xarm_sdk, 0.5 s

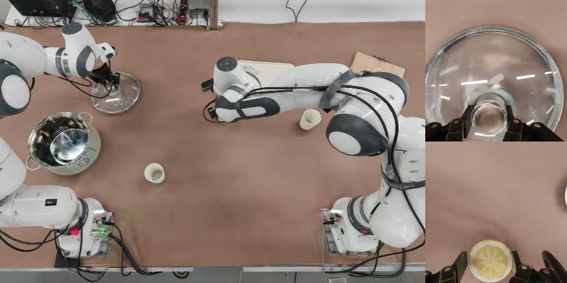R 437 -32 43, -3 0 -100, 49 -87 -2, 58. L 581 489 61, 0 0 -100, -6 -100 0, 42. Camera -83 8 1068, 36 1 -93, 0 -100 -1
right.set_servo_cartesian([436.8, -32.4, 43.5, -178.8, 1.5, 29.7])
right.set_gripper_position(587)
left.set_servo_cartesian([581.4, 488.8, 60.6, -179.8, -0.3, -3.7])
left.set_gripper_position(422)

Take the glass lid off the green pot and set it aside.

right.set_servo_cartesian([442.7, -16.5, 20.6, -180.4, 0.2, 29.2])
right.set_gripper_position(302)
left.set_servo_cartesian([579.3, 489.8, 58.6, -179.7, -0.1, -3.6])
left.set_gripper_position(202)
